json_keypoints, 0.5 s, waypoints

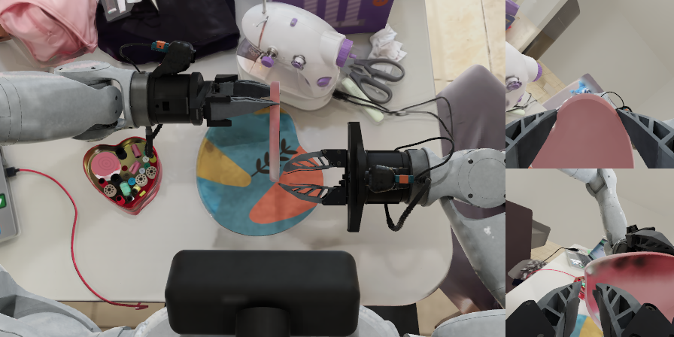R 279 -23 156, -1 100 1, 92 1 39, 19. L 375 7 205, 1 -100 0, -70 0 71, 68. Camera -7 -17 886, 38 6 -92, 3 -100 -5
{"right": {"points": [280.3, -142.6, 154.5, 261.2, -22.8, 148.5, 296.8, -22.6, 163.4]}, "left": {"points": [374.4, 126.6, 204.1, 344.5, 6.5, 235.8, 406.0, 6.7, 173.2]}}

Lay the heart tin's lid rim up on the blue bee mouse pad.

{"right": {"points": [278.4, -132.3, 154.9, 259.5, -12.4, 149.1, 294.3, -12.2, 163.8]}, "left": {"points": [374.4, 126.6, 204.4, 346.5, 6.4, 233.9, 404.1, 6.8, 175.2]}}
